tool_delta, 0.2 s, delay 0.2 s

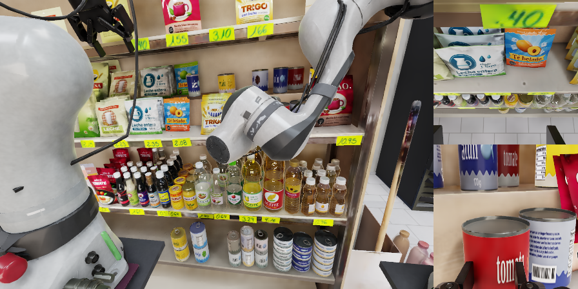R 187 197 676, 59 5 81, 81 1 -59, 40. L -268 -45 599, 9 89 45, 98 -1 -19, 88. Camera 242, -4 38 92, 100 10 0

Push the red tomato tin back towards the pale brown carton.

R493497505501498499501
